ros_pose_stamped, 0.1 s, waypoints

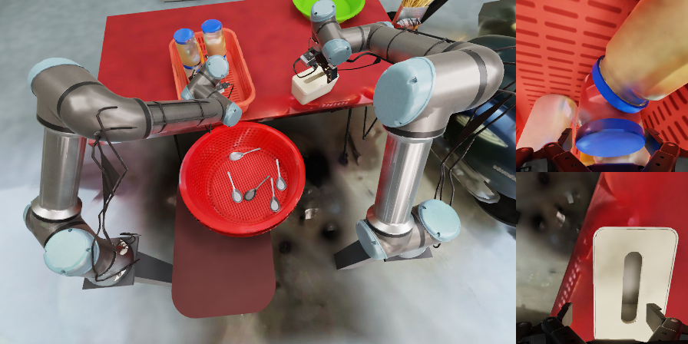R 656 -324 124, 12 -23 -97, 89 45 0, 88. L 744 175 86, 64 29 -71, -41 91 0, 88. Camera -154 3 928, 44 -2 -90, -8 -100 -1
right_pose: {position: {x: 0.6564, y: -0.3243, z: 0.1242}, orientation: {x: 0.518, y: 0.846, z: -0.066, w: 0.111}}
right_gripper: {position: 0.0876}
left_pose: {position: {x: 0.7444, y: 0.1745, z: 0.0863}, orientation: {x: -0.194, y: 0.903, z: 0.083, w: 0.375}}
left_gripper: {position: 0.0876}

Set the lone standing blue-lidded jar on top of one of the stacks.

right_pose: {position: {x: 0.6563, y: -0.3244, z: 0.1242}, orientation: {x: 0.518, y: 0.846, z: -0.068, w: 0.111}}
left_pose: {position: {x: 0.7496, y: 0.1774, z: 0.0808}, orientation: {x: -0.193, y: 0.903, z: 0.081, w: 0.375}}
left_gripper: {position: 0.0472}
